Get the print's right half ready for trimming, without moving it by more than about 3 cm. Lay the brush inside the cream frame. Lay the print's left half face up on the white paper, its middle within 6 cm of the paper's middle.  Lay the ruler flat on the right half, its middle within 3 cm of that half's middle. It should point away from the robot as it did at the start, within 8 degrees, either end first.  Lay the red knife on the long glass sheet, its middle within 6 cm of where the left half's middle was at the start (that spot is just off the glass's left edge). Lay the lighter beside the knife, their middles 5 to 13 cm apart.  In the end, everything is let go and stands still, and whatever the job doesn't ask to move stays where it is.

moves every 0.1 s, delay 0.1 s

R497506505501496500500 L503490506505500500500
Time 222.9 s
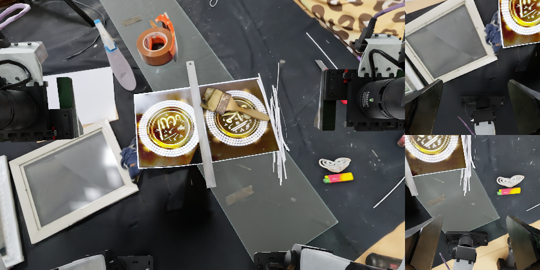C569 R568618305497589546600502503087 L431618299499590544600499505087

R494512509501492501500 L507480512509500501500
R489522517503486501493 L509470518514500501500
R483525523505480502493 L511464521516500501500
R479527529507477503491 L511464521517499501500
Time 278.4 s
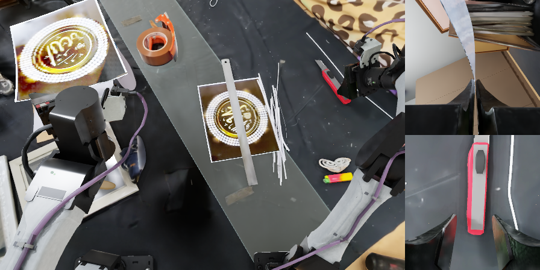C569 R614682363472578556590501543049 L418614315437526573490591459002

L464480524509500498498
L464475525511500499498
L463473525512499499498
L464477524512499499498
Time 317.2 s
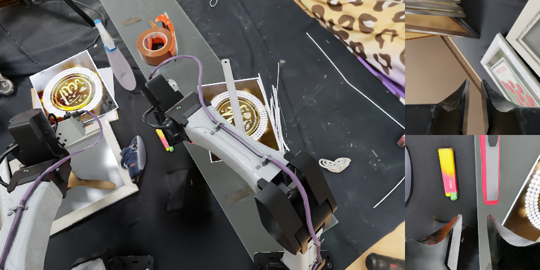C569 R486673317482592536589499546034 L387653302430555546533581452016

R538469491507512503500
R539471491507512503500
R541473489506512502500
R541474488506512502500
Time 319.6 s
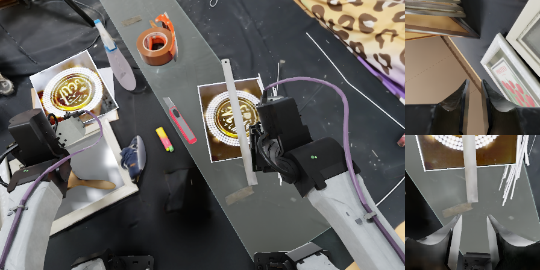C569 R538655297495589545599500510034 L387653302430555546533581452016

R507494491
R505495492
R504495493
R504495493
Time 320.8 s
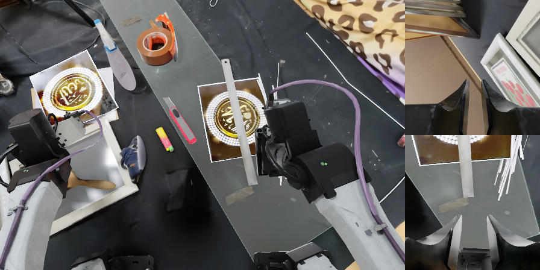C569 R540653294496589545599499510034 L387653302430555546533581452016

hold
hold
hold
hold
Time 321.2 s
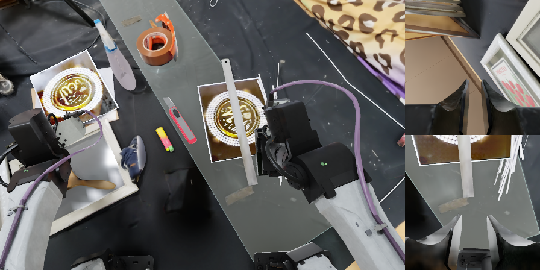C569 R540653294496589545599499510034 L387653302430555546533581452016

hold
hold
hold
hold
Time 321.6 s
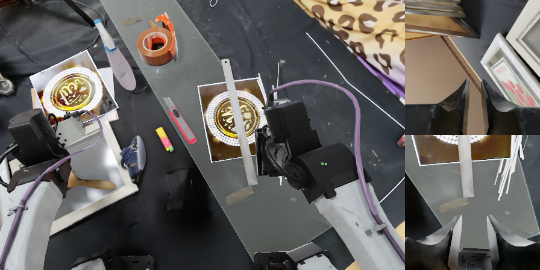C569 R540653294496589545599499510034 L387653302430555546533581452016

hold
hold
hold
hold
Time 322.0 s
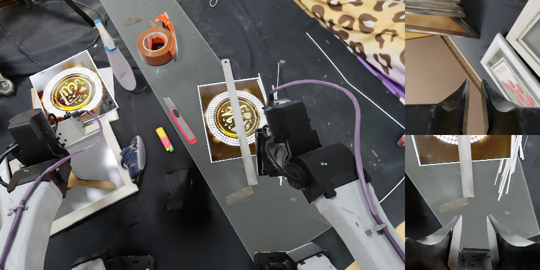C569 R540653294496589545599499510034 L387653302430555546533581452016

done
